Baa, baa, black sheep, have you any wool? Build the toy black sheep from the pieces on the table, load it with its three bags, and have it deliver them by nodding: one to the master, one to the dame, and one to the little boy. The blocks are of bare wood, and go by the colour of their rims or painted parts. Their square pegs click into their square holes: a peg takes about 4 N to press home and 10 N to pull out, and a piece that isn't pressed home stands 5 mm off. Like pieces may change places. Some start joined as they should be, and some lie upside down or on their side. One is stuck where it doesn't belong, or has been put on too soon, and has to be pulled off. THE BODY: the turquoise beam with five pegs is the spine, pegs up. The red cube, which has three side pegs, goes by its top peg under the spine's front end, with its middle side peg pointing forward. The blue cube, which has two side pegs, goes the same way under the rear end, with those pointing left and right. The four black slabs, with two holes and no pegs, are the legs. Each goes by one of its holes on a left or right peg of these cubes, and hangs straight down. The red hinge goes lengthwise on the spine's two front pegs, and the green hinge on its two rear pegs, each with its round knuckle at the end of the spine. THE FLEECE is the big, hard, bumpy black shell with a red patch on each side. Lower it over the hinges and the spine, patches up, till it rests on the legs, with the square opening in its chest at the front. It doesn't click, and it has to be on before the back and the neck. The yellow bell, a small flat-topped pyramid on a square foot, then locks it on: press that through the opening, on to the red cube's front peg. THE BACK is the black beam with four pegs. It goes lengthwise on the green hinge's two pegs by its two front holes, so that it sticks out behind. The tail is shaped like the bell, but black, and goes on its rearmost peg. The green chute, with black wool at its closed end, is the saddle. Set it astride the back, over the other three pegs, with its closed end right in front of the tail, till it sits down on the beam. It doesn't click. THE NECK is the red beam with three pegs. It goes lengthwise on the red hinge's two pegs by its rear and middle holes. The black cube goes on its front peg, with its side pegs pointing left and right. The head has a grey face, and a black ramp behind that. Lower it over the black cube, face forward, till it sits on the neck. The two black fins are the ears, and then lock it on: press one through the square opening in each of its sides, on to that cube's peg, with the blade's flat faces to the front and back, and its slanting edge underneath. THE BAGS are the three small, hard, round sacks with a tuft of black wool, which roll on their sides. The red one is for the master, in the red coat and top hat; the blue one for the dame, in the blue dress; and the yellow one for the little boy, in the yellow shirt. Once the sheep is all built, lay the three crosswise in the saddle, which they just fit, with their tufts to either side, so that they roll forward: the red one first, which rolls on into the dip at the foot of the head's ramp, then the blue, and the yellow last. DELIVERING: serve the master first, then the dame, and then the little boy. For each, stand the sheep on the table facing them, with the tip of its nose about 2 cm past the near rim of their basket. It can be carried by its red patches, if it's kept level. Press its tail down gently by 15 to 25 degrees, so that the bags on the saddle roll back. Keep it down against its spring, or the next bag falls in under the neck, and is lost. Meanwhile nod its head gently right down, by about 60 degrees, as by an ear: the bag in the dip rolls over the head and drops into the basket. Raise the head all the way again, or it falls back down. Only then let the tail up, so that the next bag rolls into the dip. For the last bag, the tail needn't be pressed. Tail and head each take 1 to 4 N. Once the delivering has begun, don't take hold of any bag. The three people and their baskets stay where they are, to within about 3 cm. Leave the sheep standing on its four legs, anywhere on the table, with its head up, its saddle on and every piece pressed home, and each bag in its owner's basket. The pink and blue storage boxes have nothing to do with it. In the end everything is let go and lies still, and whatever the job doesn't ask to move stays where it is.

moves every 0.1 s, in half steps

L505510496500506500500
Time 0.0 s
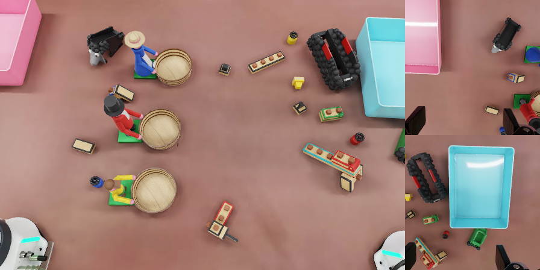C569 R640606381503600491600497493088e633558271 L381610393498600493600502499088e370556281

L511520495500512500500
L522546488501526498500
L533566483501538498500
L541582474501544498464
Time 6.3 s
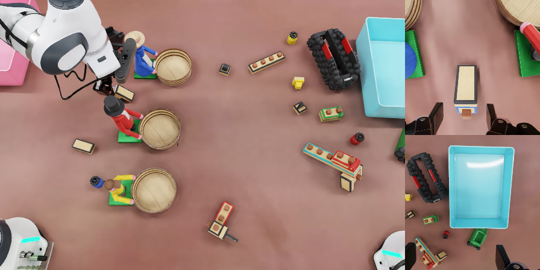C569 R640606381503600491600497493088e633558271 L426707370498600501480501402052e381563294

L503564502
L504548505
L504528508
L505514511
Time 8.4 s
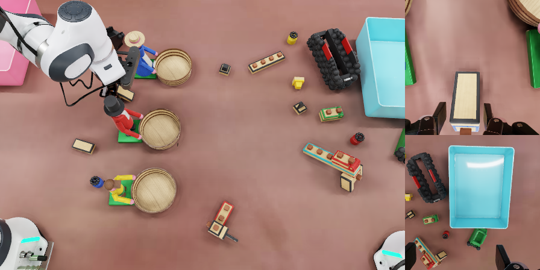C569 R640606381503600491600497493088e633558271 L427715370499600501482500402044e382568301

L497496498499500502460
L497496498499500502460
L498498499500500500469
L499498497500500500469
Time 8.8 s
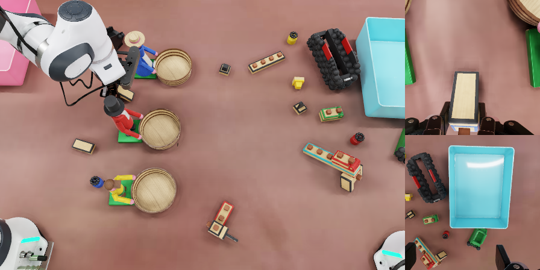C569 R640606381503600491600497493088e633558271 L427715370499600500482500402032e382568300

L499498497500500500469
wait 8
L499488497
L499480497
L501456498
L502434497500496500490
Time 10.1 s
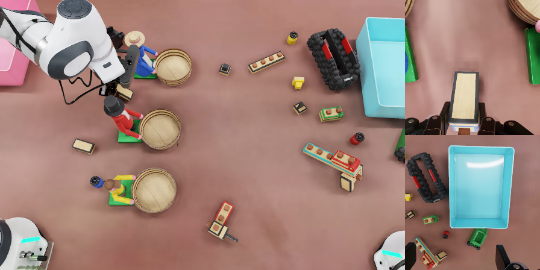C569 R640606381503600491600497493088e633558271 L426712371498600501482500402032e382566299

L528416487501486498490
L552404477499476497490
L577426467498472496490
L591452460498474496490
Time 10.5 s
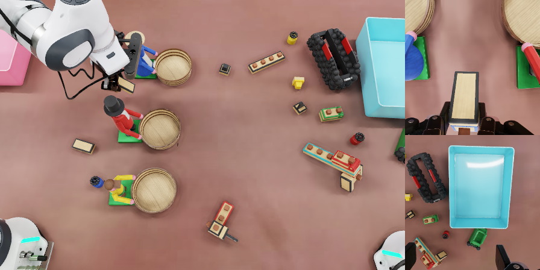C569 R640606381503600491600497493088e633558271 L432700368496600502491502400032e382562291

L600478461496476495490
L605498464494476494490
L606504467494476494490
L607508473494476494490
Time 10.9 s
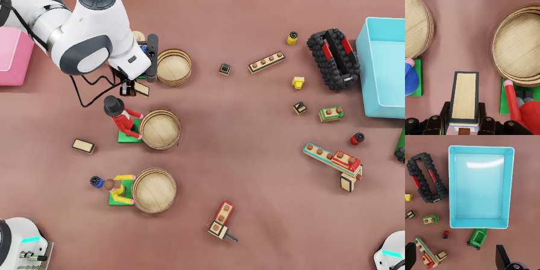C569 R640606381503600491600497493088e633558271 L445697362496600503502503400032e386561288

L610512475494476494490
L613516474494476494490
L614518477493476493490
L614518477494476494490
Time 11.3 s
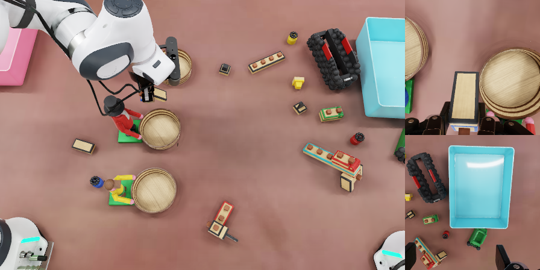C569 R640606381503600491600497493088e633558271 L459696356497600503514503401032e390562288

L614518477493476496490
L611518477493476496490
L613518479493476496490
L613518479493478496490
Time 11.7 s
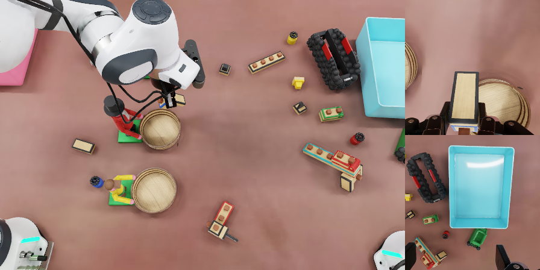C569 R640606381503600491600497493088e633558271 L473696351497600502525502403032e396565290

L611518477495478497490
L613522479495478497490
L613524479495478497490
L610528479495478497490
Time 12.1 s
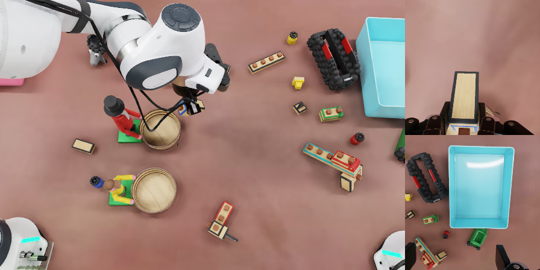C569 R640606381503600491600497493088e633558271 L487695345498600501536501407032e402569291

L598550486496476499490
L585568491496476499490
L572580497496478499490
L552570505497484501490
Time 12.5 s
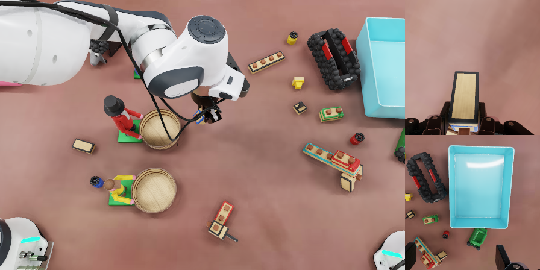C569 R640606381503600491600497493088e633558271 L497701341498600499546500411032e408574294

L534568513498490499490
L524562518499492497490
L519554518499494497490
L519548518
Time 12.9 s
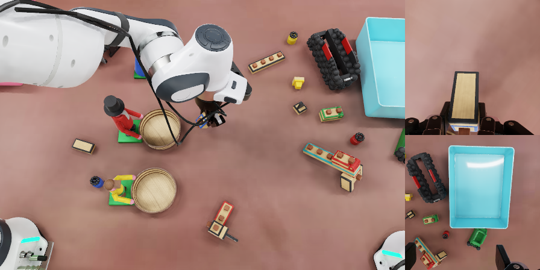C569 R640606381503600491600497493088e633558271 L498707341497600498549500413032e411578296

L522542514
L523540513
L523540513
L521540512
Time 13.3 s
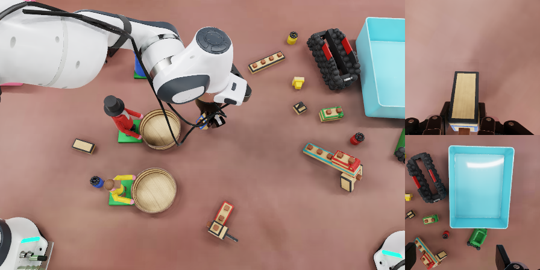C569 R640606381503600491600497493088e633558271 L498709341497600498549500413032e412579297

L521540512
L521538512
L520538513
L520536513
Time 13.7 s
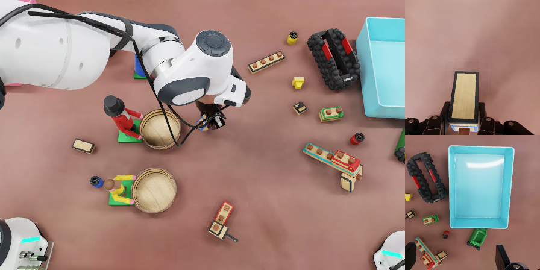C569 R640606381503600491600497493088e633558271 L498711341497600498549500413032e413580297

L520536513
L521534512
L521534512
L521532512
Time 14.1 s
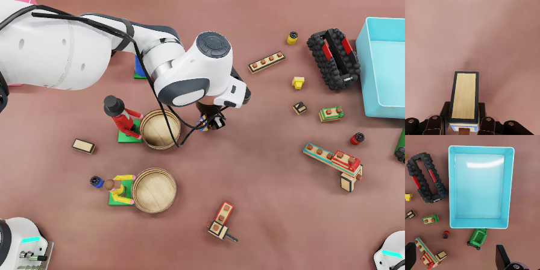C569 R640606381503600491600497493088e633558271 L498712341497600498549500413032e413581298

L521530512
L520528513
L520528513
L517526511
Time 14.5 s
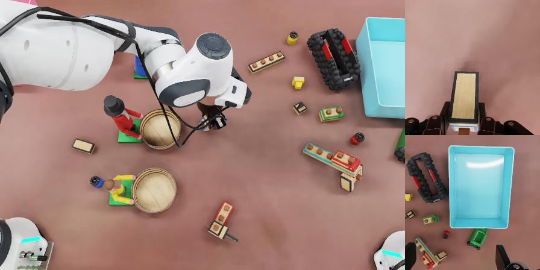C569 R640606381503600491600497493088e633558271 L500714342498600499550500413032e414582298

L513520506
L508510503
L503504502
hold
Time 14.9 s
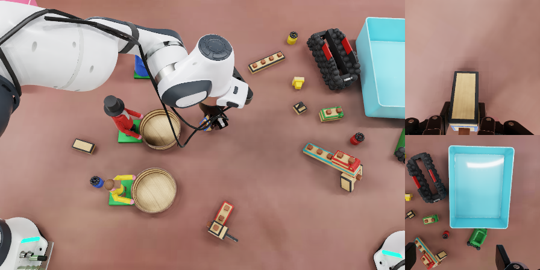C569 R640606381503600491600497493088e633558271 L501716343498600499550500413032e415584299

hold
hold
R488508497498494499500 L500502500500500500514
R474518492498490499500 L500502500500500500514
R451534487498480496500 L500496500500500500514
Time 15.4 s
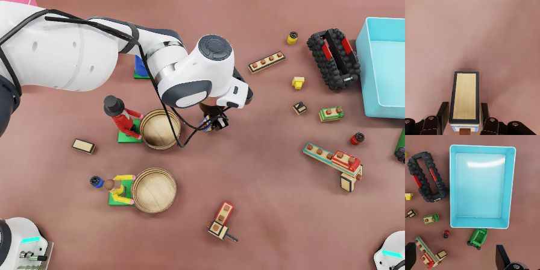C569 R638607380503599490600497495088e632558271 L501716343499600499550499413042e415584299

R434548480497470493500 L500488500500500500508
R432550476497468493500 L500478500
R432550469497466491464 L500460500
R435548464498464489464 L498444499
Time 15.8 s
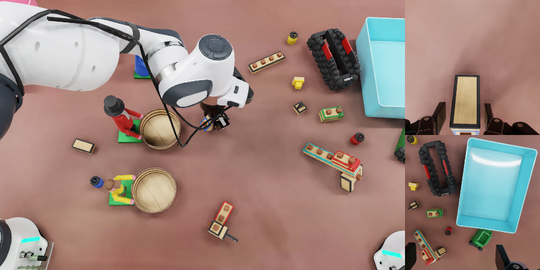C569 R626615379505599487599496509080e630558270 L502716344499600499550499413046e415584299

R436548462501462488464 L496432495
R457534467501472491481 L489436491
R457534467501472491500 L484416485497498505500
R456536466501470491500 L482398481494494506500
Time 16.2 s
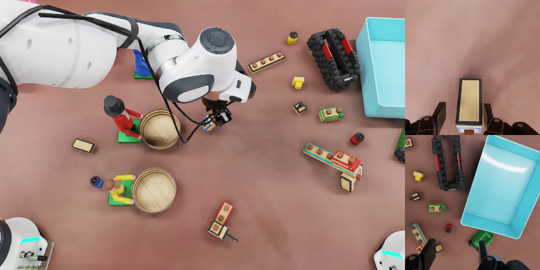C569 R617621376510599486597493523052e628557268 L503711346500600501550501414046e414583298

R446542466501464491500 L482380481494490506500
R458534470501472491500 L483394479492492504500
R455536470501470491500 L479392477491490503500
R454536472501468491500 L477392473489490502500
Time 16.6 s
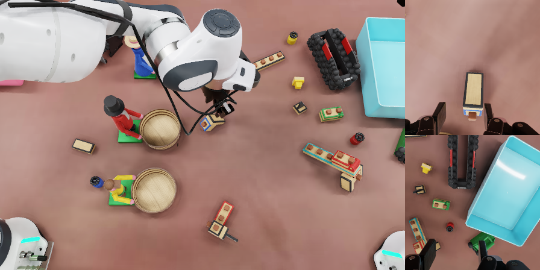C569 R607628373514598486593492537052e626557267 L503698346498600501553502415046e412578295

R446542469501464491500 L477384473489488502500
R460532473501472491500 L477404473489490502500
R457534474501472491500 L477400473489490502538
R454536475501470491500 L477396470489490502538
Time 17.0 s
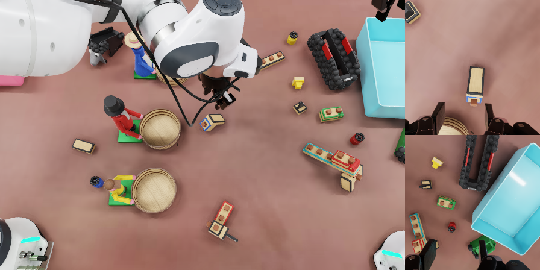C569 R598634370518597487587490549052e624557266 L502687347497600500557502418054e409574292

R444542475501464491500 L476386467486488503536
R458534480501472491500 L478404468487490501522
R454536482501470491500 L471402468489490502509
R451540484501468491500 L464400467489490502500
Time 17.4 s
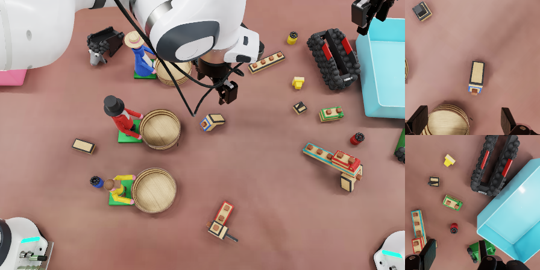C569 R590640366522597489579489560052e623557266 L501675347496600499561502421084e406570290

R441548485499464490500 L457392464487488501500
R454540489501472491500 L463410466487492501500
R452544490498470492500 L446414462487492501500
R449546490498468492500 L432418457487490501500
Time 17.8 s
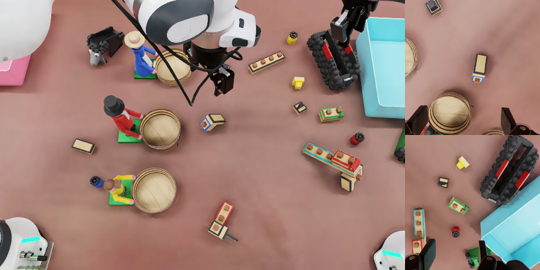C569 R581646363527596490569488571052e620557267 L497664347496600497565501424084e403567287

R440550489498464492500 L420418454487490501500
R454538493500472493500 L427434454489492502500
R450540493500472493500 L415442451489492502500
R446542491500468493500 L404450446489492502500
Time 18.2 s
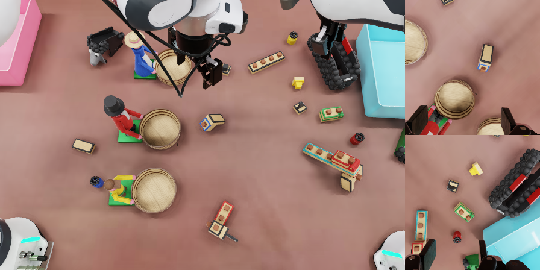C569 R572652360530595492559488580052e617559270 L490657346495600495569500428084e398562283

R437548490498464492500 L392454443489492502500
R452538492500472493500 L408462446490494501500
R448542492500470493500 L401466446490494501500
R444542494500468493500 L395472445490496501500
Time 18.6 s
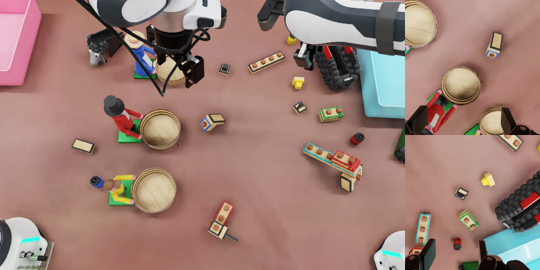C569 R563659357534594495547488587052e614561273 L479653344494600494573500432084e392558277

R433548492498464492500 L384476443490496501500
R447536496500472493500 L403478448491498499500
R442538497500472493500 L400480448491496499500
R438538500499470494500 L398482447491496499500
